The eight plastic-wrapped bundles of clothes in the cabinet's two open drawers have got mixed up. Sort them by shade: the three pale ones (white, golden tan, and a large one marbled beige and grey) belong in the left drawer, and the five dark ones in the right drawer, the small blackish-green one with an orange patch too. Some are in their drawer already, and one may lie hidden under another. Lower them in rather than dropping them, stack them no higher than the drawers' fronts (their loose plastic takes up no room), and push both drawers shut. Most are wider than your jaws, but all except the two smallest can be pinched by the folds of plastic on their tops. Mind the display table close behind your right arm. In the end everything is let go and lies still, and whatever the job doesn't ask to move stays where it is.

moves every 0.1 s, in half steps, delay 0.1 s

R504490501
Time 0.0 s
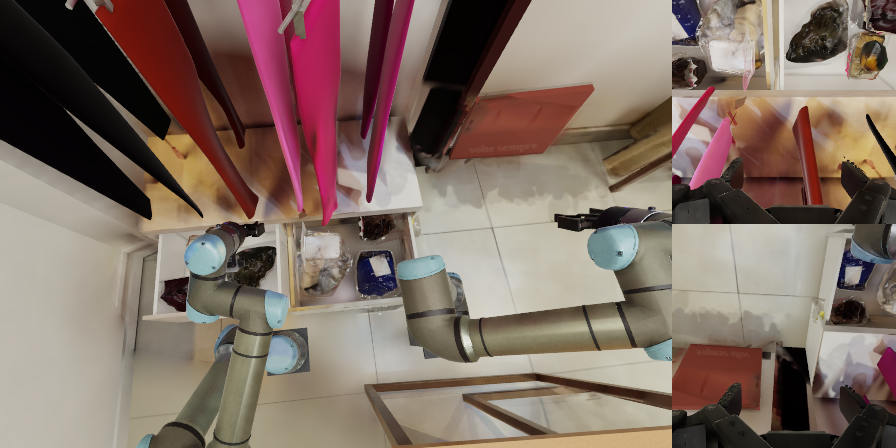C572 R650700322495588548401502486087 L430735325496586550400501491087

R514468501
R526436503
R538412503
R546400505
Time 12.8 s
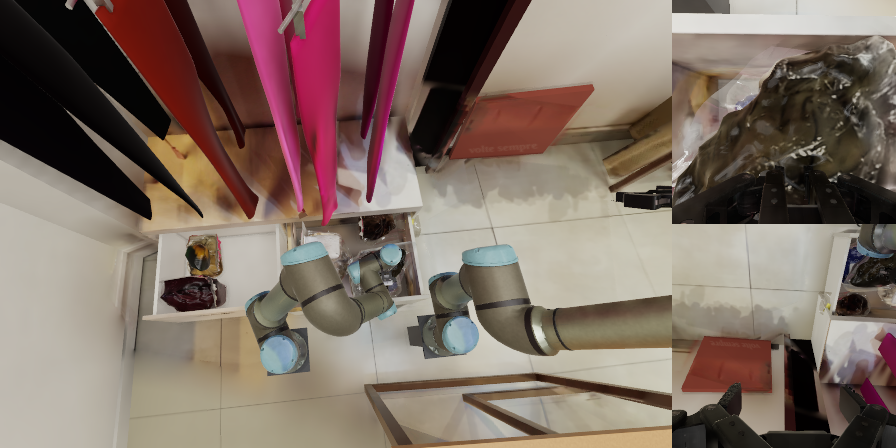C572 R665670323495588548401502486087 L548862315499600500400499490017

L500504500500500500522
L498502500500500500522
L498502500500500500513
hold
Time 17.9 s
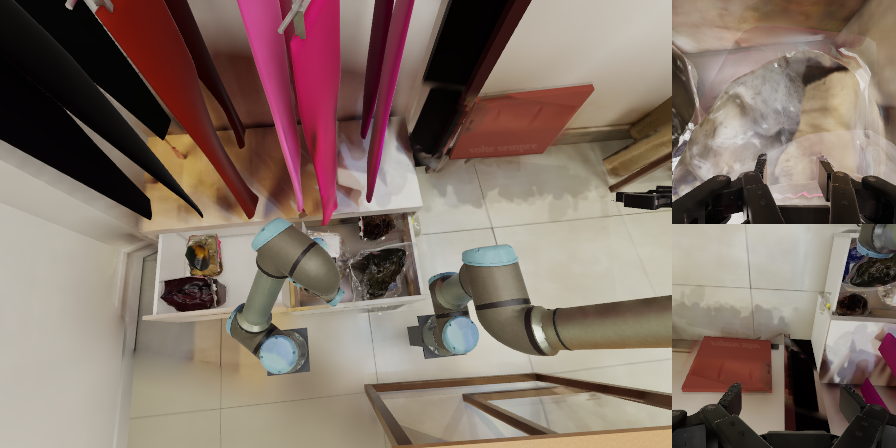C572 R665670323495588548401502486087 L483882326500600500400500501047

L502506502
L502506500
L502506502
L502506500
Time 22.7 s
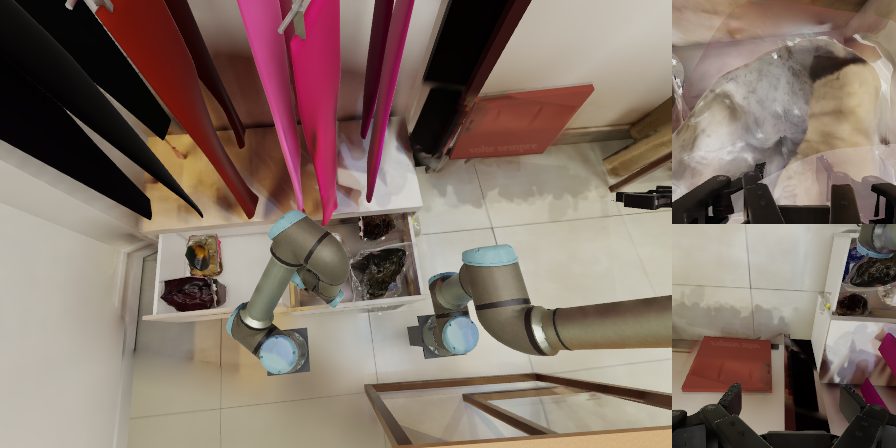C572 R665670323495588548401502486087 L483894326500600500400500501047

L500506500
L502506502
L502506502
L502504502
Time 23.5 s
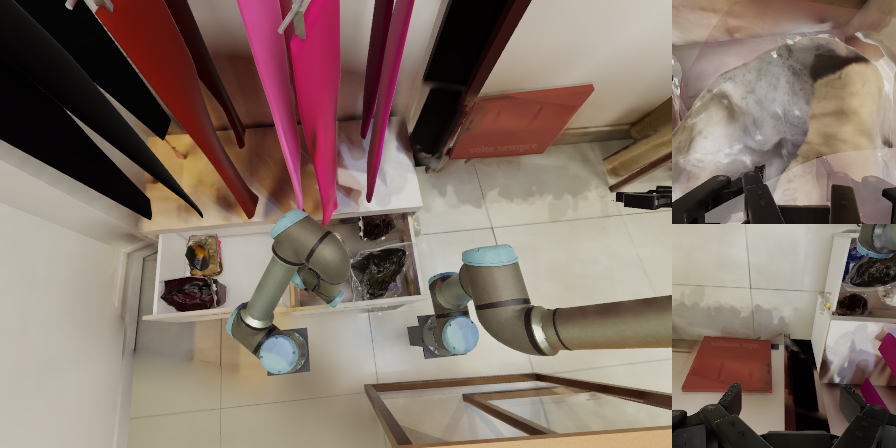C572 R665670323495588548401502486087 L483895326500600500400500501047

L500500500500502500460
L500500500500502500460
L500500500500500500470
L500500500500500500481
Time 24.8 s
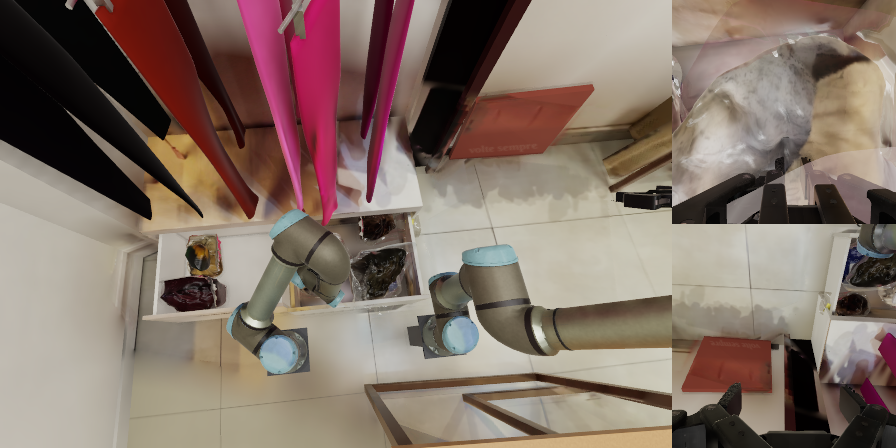C572 R665670323495588548401502486087 L484893326500600500400500502017

L504482499
hold
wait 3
L505478495500498500490
L510456490
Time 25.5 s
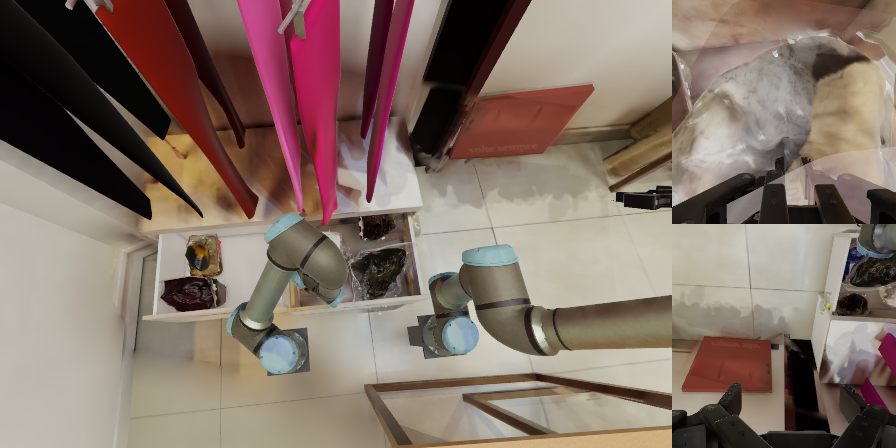C572 R665670323495588548401502486087 L484889325500600500400500502017

L516424481500496500490
L517410477500496500490
L513392474500494500490
L509386473
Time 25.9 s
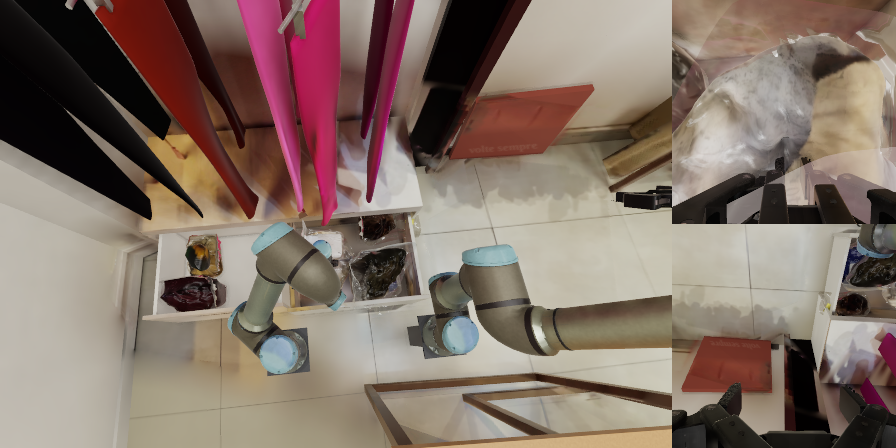C572 R665670323495588548401502486087 L487876322499600500400499499017

L501380474500496500490
L495380475500496500490
L482380476
L474382477500496498490
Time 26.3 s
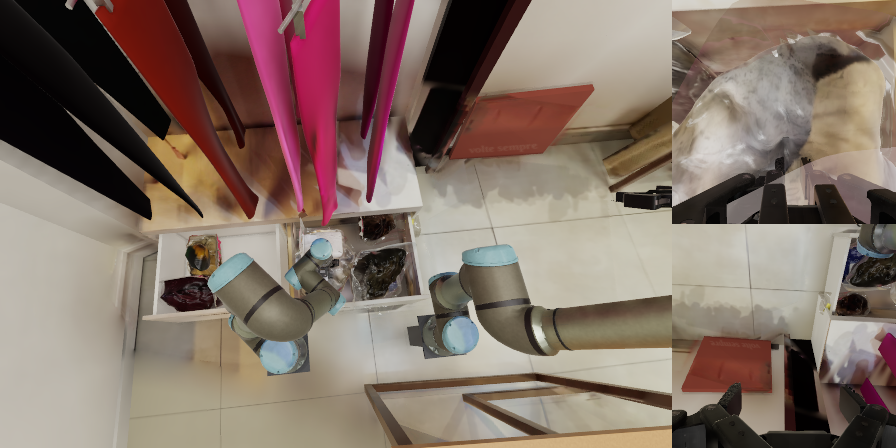C572 R665670323495588548401502486087 L487855317499600499400499497017

L462386476
L455388479500496500490
L446392483500496500490
L440394486
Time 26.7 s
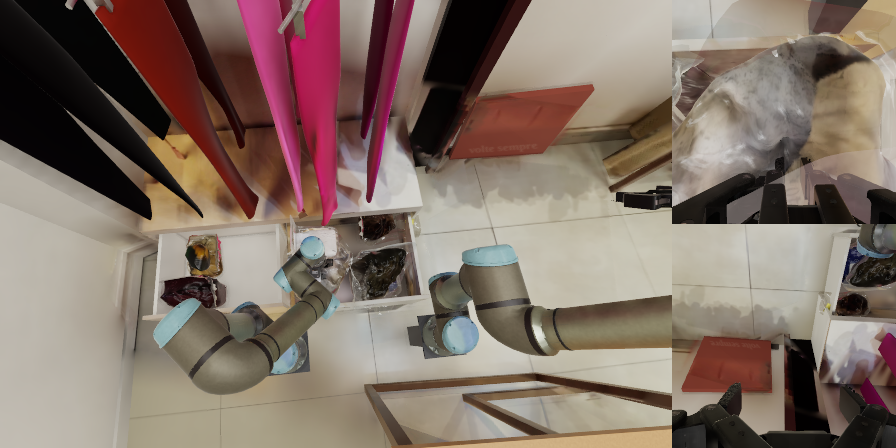C572 R665670323495588548401502486087 L480834313500600499400499495017

L429400486502496498490
L425404488502496500490
L414412490
L410416493500496500490
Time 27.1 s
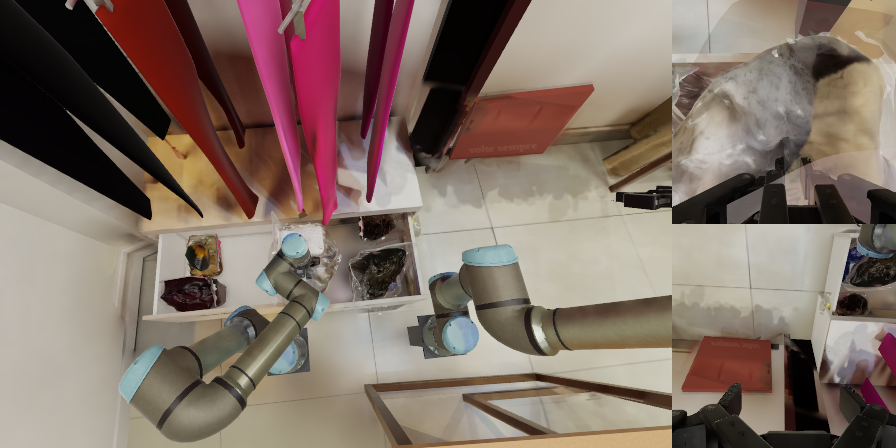C572 R665670323495588548401502486087 L467816311499600500400499492017

L403422494
L401426495
L435456498
L472480499
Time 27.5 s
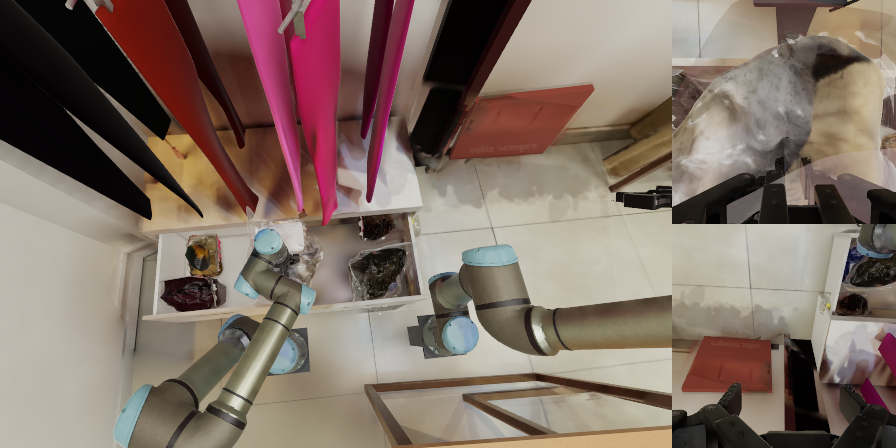C572 R665670323495588548401502486087 L450803309500600500400500491017

hold
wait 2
L491506504
L462524517
L419550531
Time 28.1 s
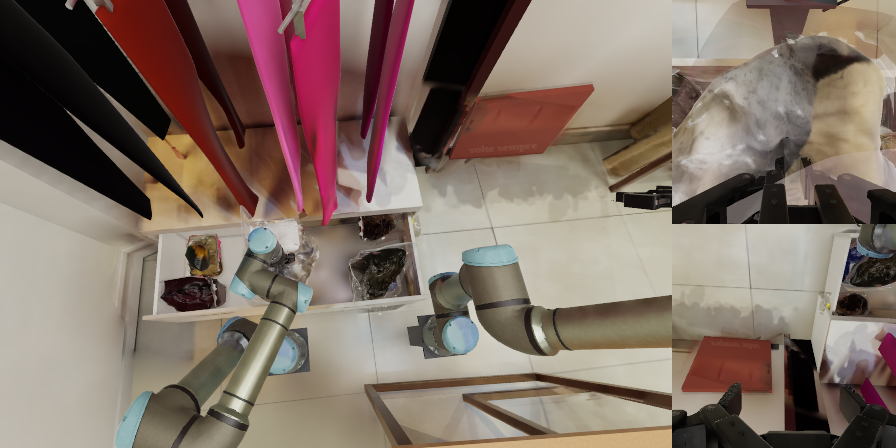C572 R665670323495588548401502486087 L448802310500600500400500491016

L375574535
L347590523
L334596505
L340594483
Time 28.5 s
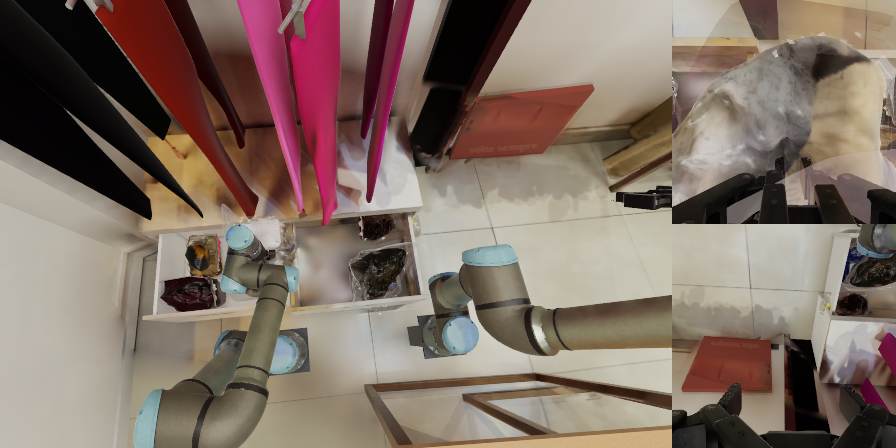C572 R665670323495588548401502486087 L426815315500600500400500491016

L365578472
L412552473
L460524484
L491508496
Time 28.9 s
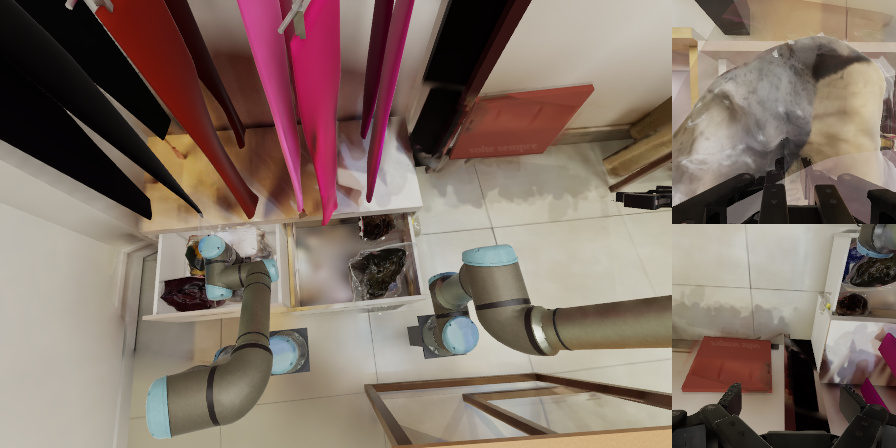C572 R665670323495588548401502486087 L404828312500600500400500491016

hold
hold
hold
L498506502
L494522511
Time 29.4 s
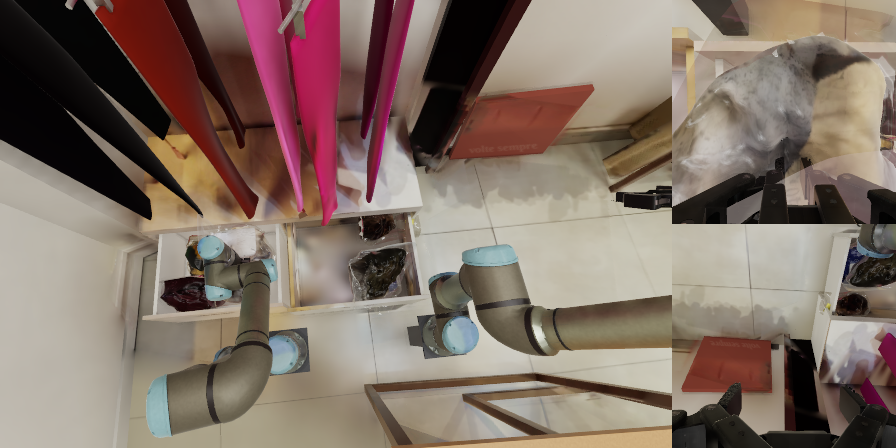C572 R665670323495588548401502486087 L403828311500600500400500491016

L490548522
L486576532
L483600537
L481620535
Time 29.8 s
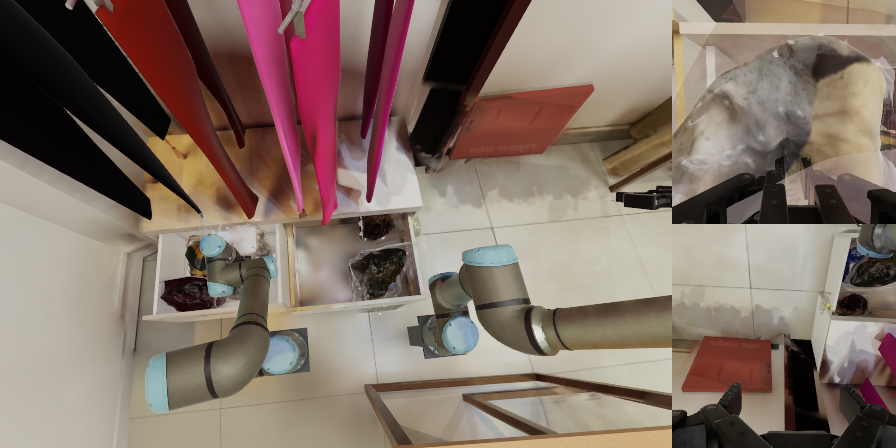C572 R665670323495588548401502486087 L401838316500600500400500491016

L480634529
L480644517
L483648505
L487646493
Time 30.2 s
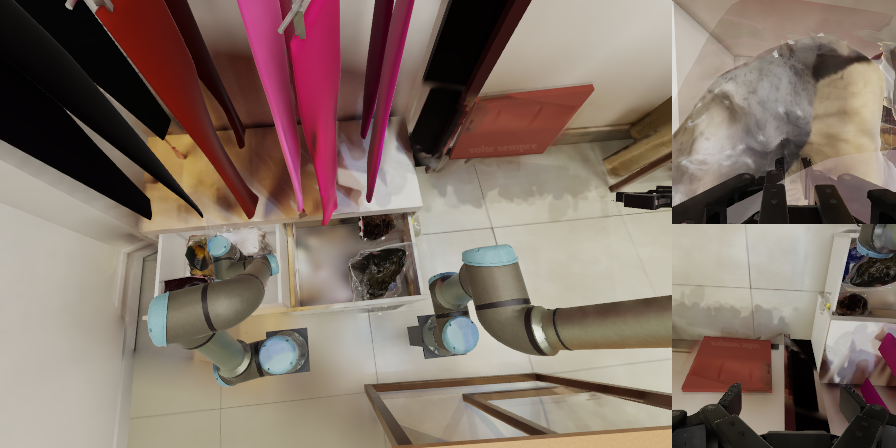C572 R665670323495588548401502486087 L398862321500600500400500491016

L491636482
L495622475
L497602471
L501578474
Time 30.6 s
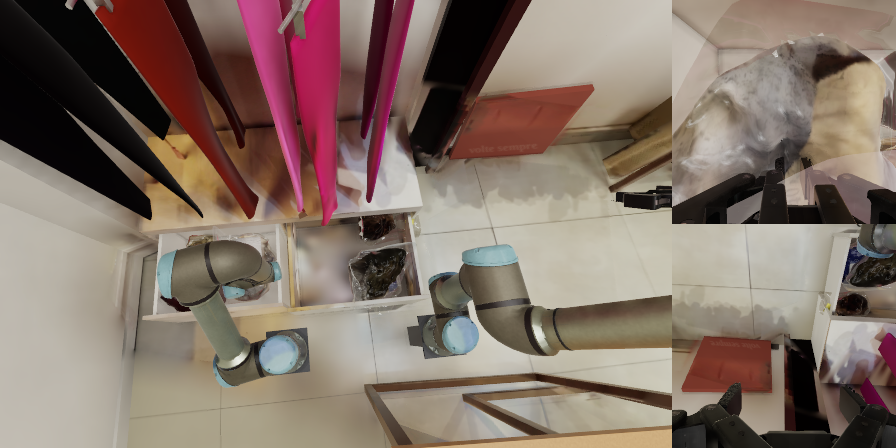C572 R665670323495588548401502486087 L397886318500600500400500491016

L501546482
L500520490
L499504496
hold
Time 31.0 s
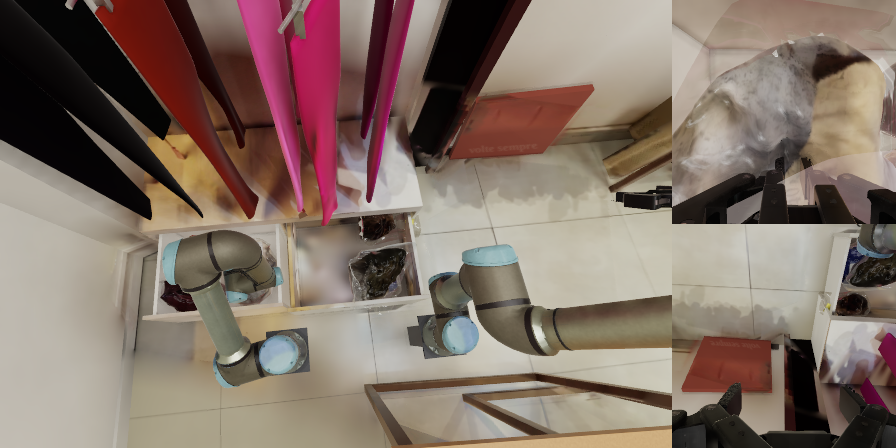C572 R665670323495588548401502486087 L397894315500600500400500491016

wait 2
L500506498
L500510498
L500512500
L500510502
L500506502500498500522
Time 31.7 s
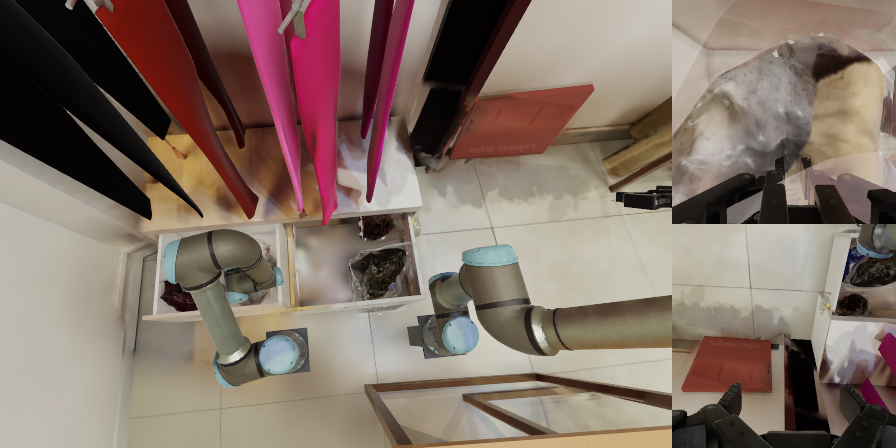C572 R665670323495588548401502486087 L397895315500600500400500491016

L500504502500498500522
L500500502500498500522
L500502500500500500513
hold
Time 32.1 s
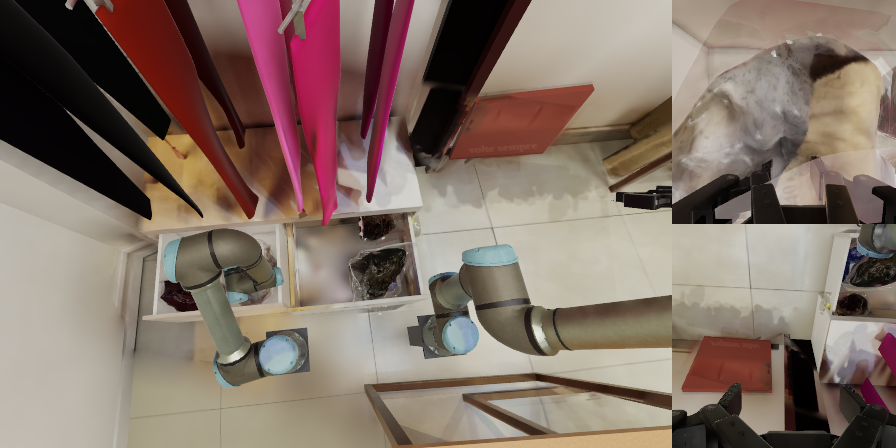C572 R665670323495588548401502486087 L397896315500600500401500490038

hold
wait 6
L500472500
L500446500
L483414493506500501508
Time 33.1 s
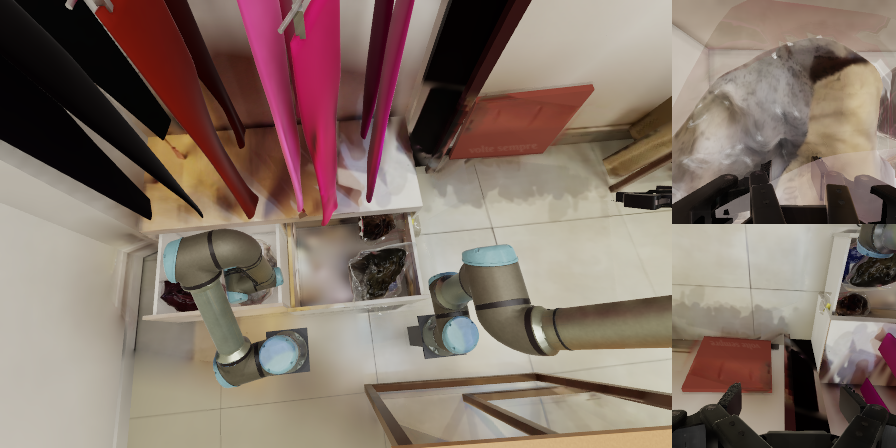C572 R665670323495588548401502486087 L397894315500600500401500490038

L466406485510498502508
L437408469522494502507
L420418460532492504500
L406424451540492506500
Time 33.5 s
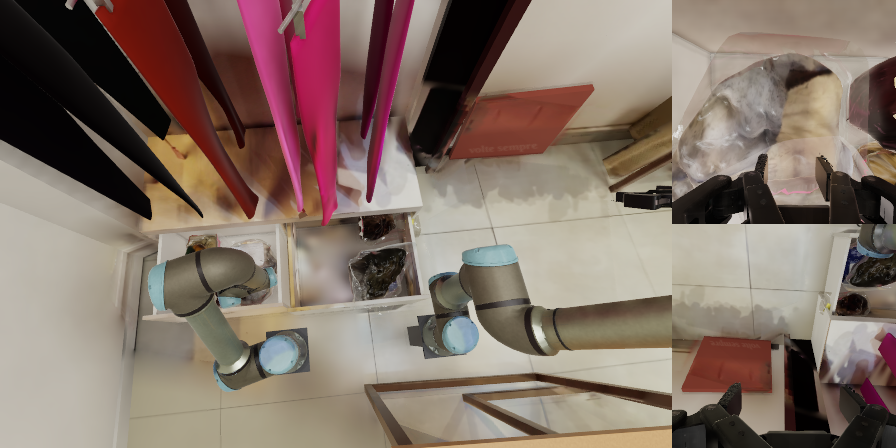C572 R665670323495588548401502486087 L389878311499600508401500488046

L405424453542492506500
L438450472526494503500
L474478487512496502500
hold
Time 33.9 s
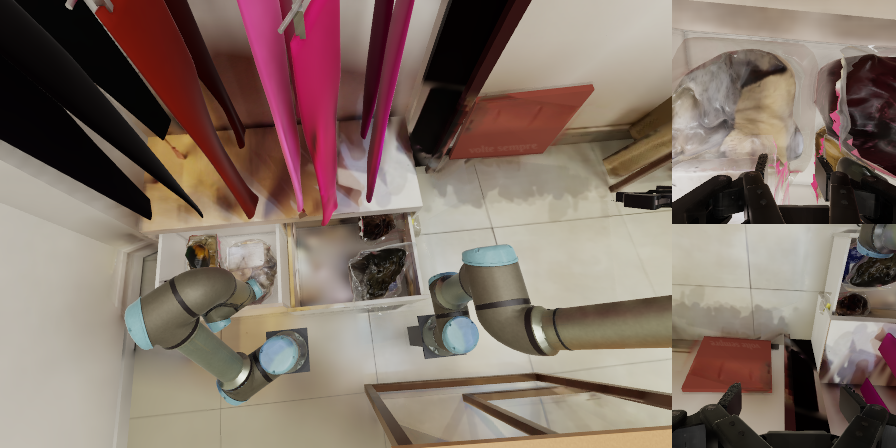C572 R665670323495588548401502486087 L375867304495596528401500483046

hold
hold
L478504500
L420512495
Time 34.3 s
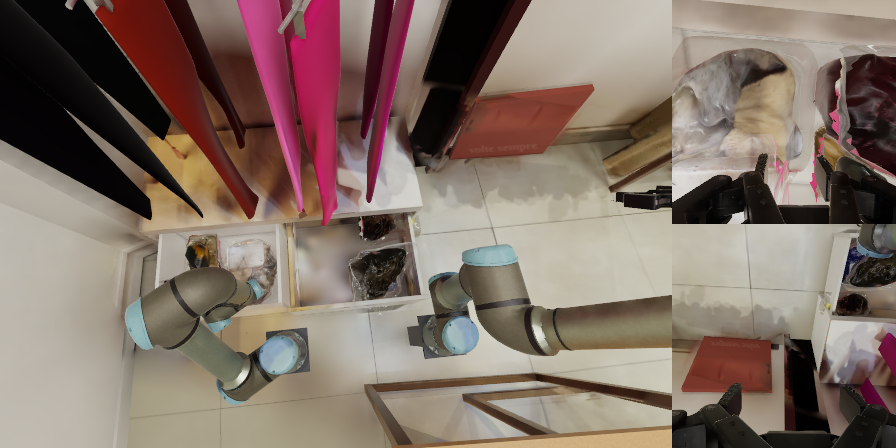C572 R665670323495588548401502486087 L375867304495596529401500483046

L345518480
L297516455
L299510435
L355504441
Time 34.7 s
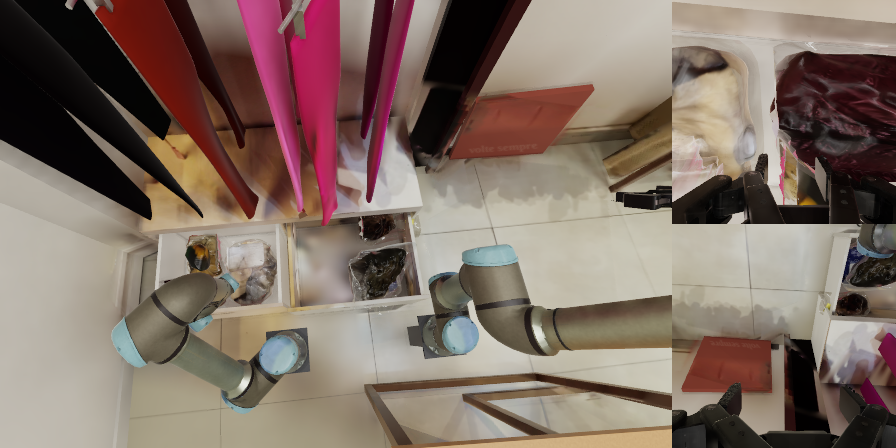C572 R665670323495588548401502486087 L348870299495596529401500483046

L431502468
L483502491
hold
hold
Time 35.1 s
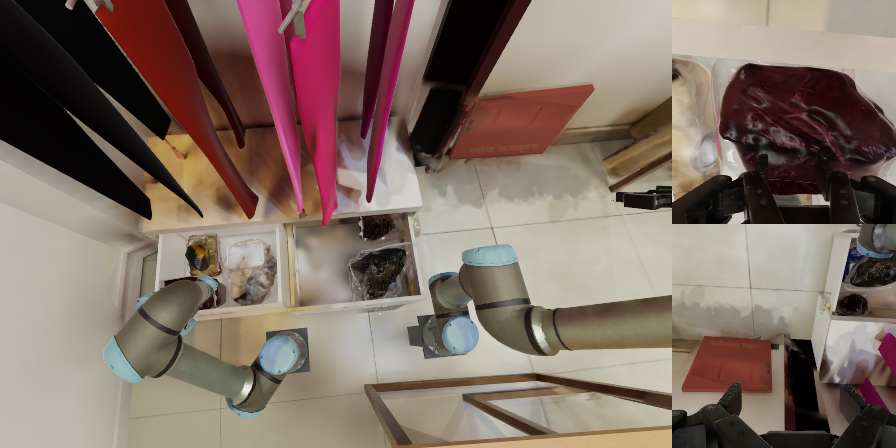C572 R665670323495588548401502486087 L335870294495596529401500483046

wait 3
L500504498
L500506498
L500506500
L500506500
L500506500
L500506500
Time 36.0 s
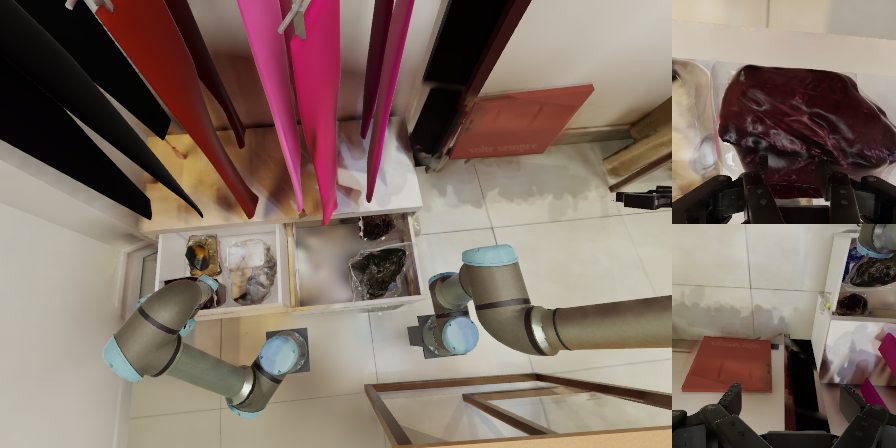C572 R665670323495588548401502486087 L335871294495596529401500483046

hold
L500504500
L500504500
L500506500
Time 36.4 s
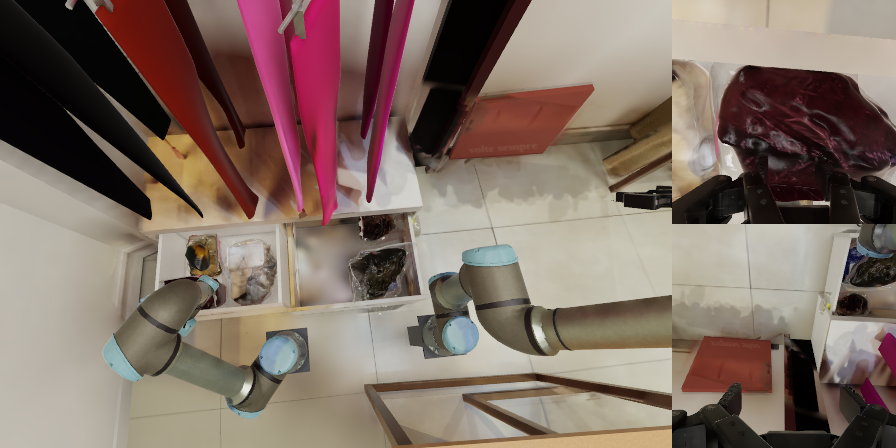C572 R665670323495588548401502486087 L335872293495596529401500483046

L500506500
L500506500
L500506502
L498504502
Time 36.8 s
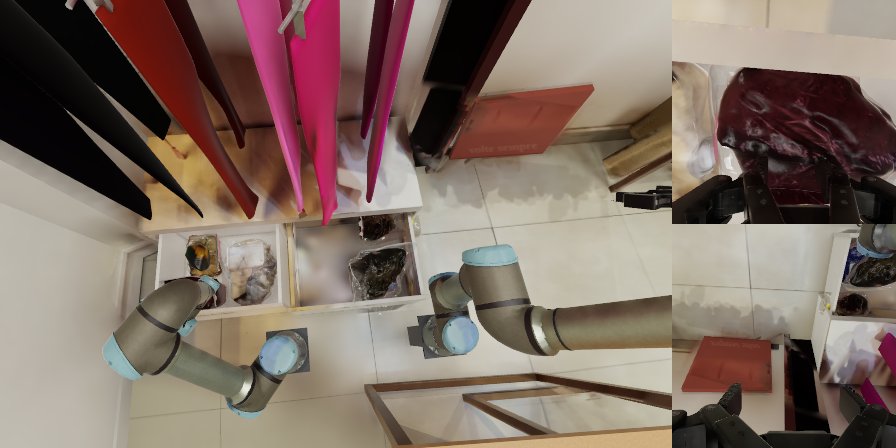C572 R665670323495588548401502486087 L335873293495596529401500483046

L498504502
L498502502
L500504500
L498504502
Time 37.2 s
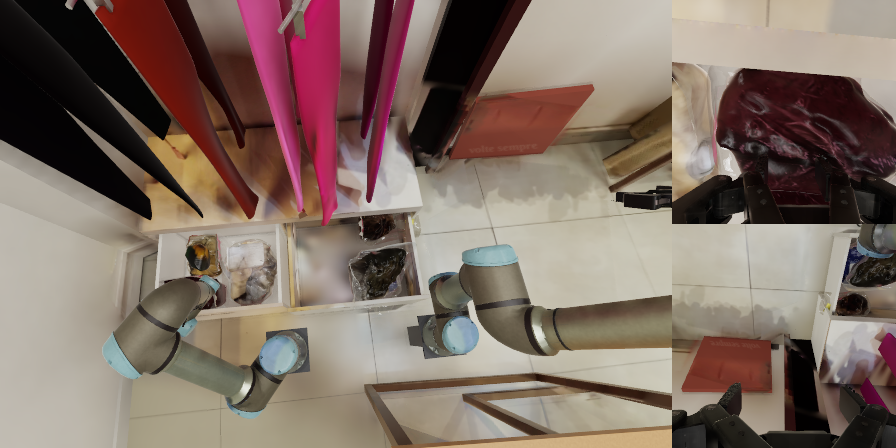C572 R665670323495588548401502486087 L335874293495596529401500483046

L500506500
L500506502
L500506502
L500506500
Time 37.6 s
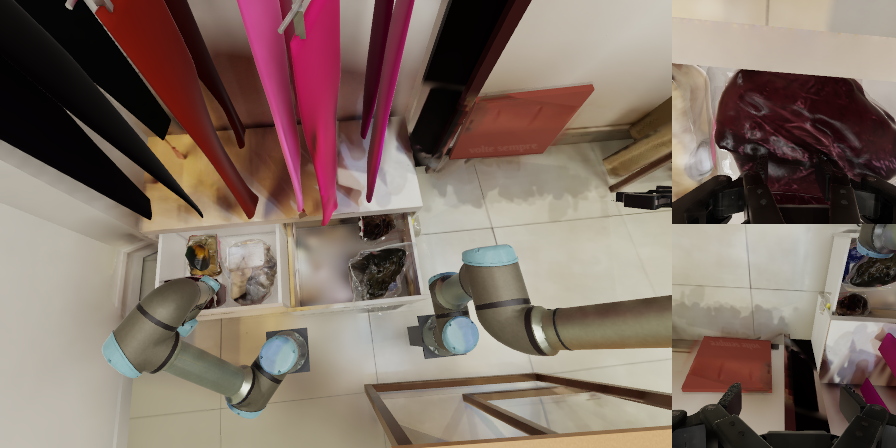C572 R665670323495588548401502486087 L335875293495596529401500483046

L498504502
L498504502
L498504502
L498504502
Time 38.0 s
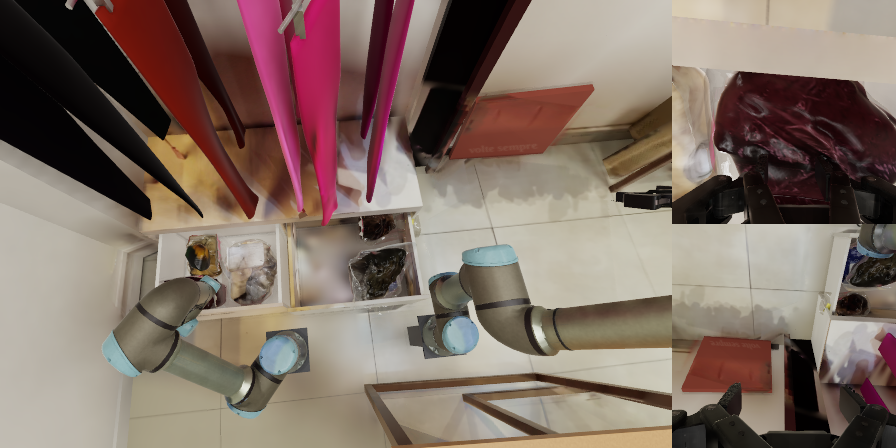C572 R665670323495588548401502486087 L335876293495596529401500483046

L498504502
L498504502
L498504502
L498504502
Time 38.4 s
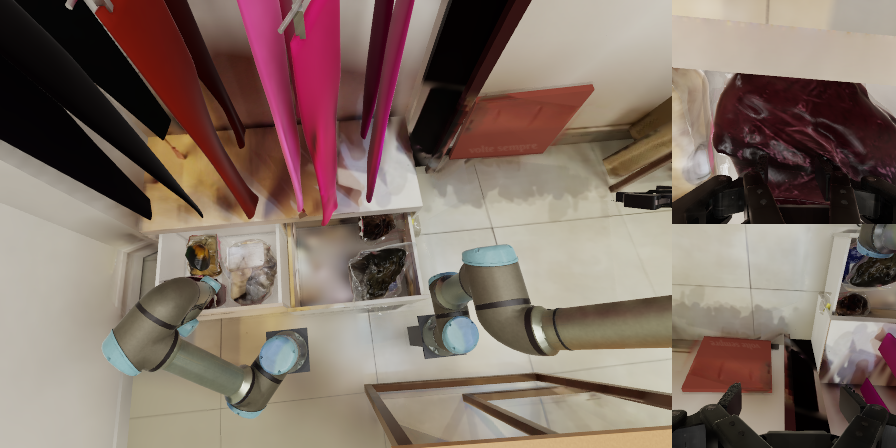C572 R665670323495588548401502486087 L335877293495596529401500483046

L498504502
L500504502
L498504502
L498504502
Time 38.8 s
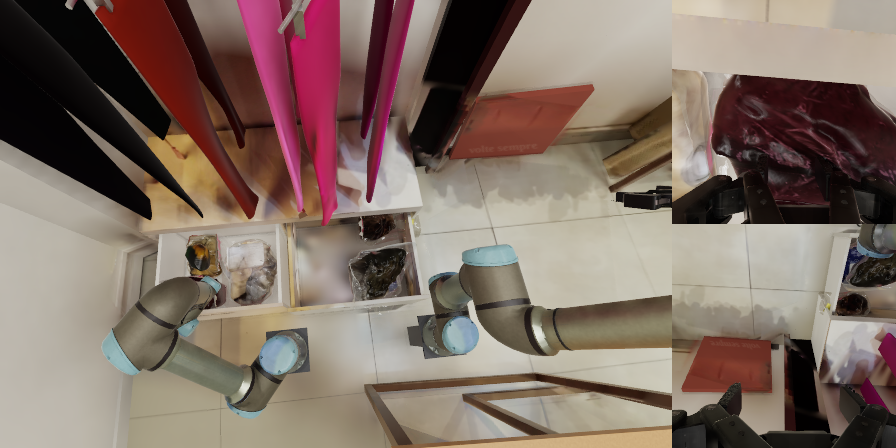C572 R665670323495588548401502486087 L335878293495596529401500483046

L498506502
L500506502
L500506502
L498504502
